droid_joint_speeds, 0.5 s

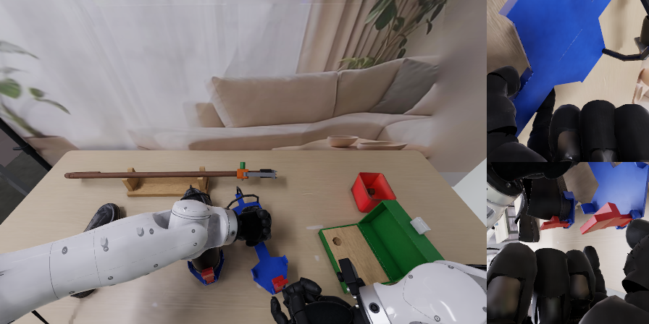R joints -78 -14 36 -126 -141 -10 -38, 260 -97 130, 52 19 -83, 35 -94 0, 38, tips -19 -126 203, 2 -175 207, -4 -124 119, -5 -129 104, 21 -117 96. L joints 42 -59 -5 -88 94 -18 -2, 432 -34 54, 17 6 -98, 35 -94 1, 28, tips -19 138 204, 4 168 192, -4 128 108, 4 136 94, 15 128 80. Camera 161 -10 622, 70 1 -72, 0 -100 -1

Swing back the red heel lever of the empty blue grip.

[0.00, 0.00, 0.00, 0.00, 0.00, 0.00, 0.00, 0.54, 0.000, 0.000, 0.000, 0.000, 0.000, 0.000, 0.000, 0.000, 0.000, 0.000, 0.000, 0.000, 0.000, 0.000, 0.000, 0.02, -0.03, 0.01, 0.06, 0.01, 0.01, 0.00, 1.00, 0.000, 0.000, 0.000, 0.000, 0.000, 0.000, 0.000, 0.000, 0.000, 0.000, 0.000, 0.000, 0.000, 0.000, 0.000]
